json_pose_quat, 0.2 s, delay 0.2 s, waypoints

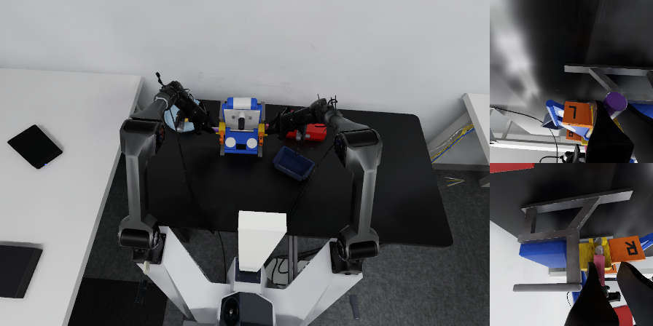R 455 -69 133, 12 69 -71, -98 19 2, 26. L 456 160 111, -3 -53 -85, 100 1 -4, 20. Camera -150 14 988, 46 1 -89, 5 -100 2
{"right": {"position": [0.455, -0.069, 0.133], "rotation": [0.287, -0.586, 0.716, 0.249], "gripper": 0.026}, "left": {"position": [0.456, 0.160, 0.111], "rotation": [0.182, 0.671, 0.688, -0.209], "gripper": 0.020}}

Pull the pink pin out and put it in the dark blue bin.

{"right": {"position": [0.458, -0.070, 0.133], "rotation": [0.292, -0.589, 0.714, 0.240], "gripper": 0.025}, "left": {"rotation": [0.185, 0.674, 0.685, -0.203], "gripper": 0.008}}
